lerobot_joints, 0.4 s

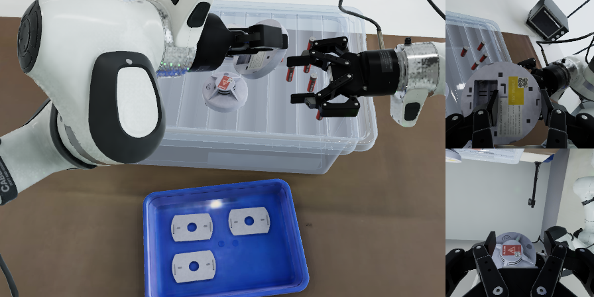R joints 11 -8 -2 -130 88 98 53, 454 -65 360, -8 99 -10, -99 -9 -8, 70. L joints -27 -23 -19 -129 -53 160 6, 453 -19 441, 50 -70 -51, -37 -71 60, 54. Camera 1 13 910, 50 4 -87, 7 -100 -1
{"right_j1.pos": 11.4, "right_j2.pos": -8.2, "right_j3.pos": -1.5, "right_j4.pos": -130.0, "right_j5.pos": 88.0, "right_j6.pos": 98.2, "right_j7.pos": 53.2, "right_grip.pos": 80, "left_j1.pos": -26.7, "left_j2.pos": -23.5, "left_j3.pos": -19.0, "left_j4.pos": -128.8, "left_j5.pos": -52.6, "left_j6.pos": 160.4, "left_j7.pos": 6.0, "left_grip.pos": 61}

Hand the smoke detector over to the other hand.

{"right_j1.pos": 12.2, "right_j2.pos": -6.6, "right_j3.pos": -1.1, "right_j4.pos": -127.6, "right_j5.pos": 91.6, "right_j6.pos": 97.6, "right_j7.pos": 57.8, "right_grip.pos": 80, "left_j1.pos": -27.4, "left_j2.pos": -22.7, "left_j3.pos": -18.3, "left_j4.pos": -128.1, "left_j5.pos": -53.2, "left_j6.pos": 160.5, "left_j7.pos": 7.2, "left_grip.pos": 16}
